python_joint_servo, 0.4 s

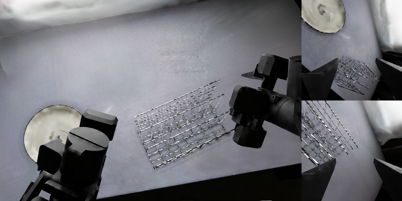R joints -7 68 64 -48 -13 -69, 319 -253 209, 63 15 -76, 73 -45 52, 77. L joints -37 73 67 -47 -13 -92, 289 76 208, 61 -18 -77, 64 -45 62, 77. Camera 150 -4 757, 34 -8 -94, -24 -97 0
right.servo_j([-0.125, 1.182, 1.116, -0.830, -0.232, -1.201])
right.gripper.move(0.077)
left.servo_j([-0.652, 1.275, 1.175, -0.817, -0.228, -1.605])
left.gripper.move(0.077)

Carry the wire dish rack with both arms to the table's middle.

right.servo_j([-0.133, 1.175, 1.085, -0.822, -0.250, -1.321])
left.servo_j([-0.723, 1.303, 1.173, -0.809, -0.257, -1.780])
left.gripper.move(0.076)
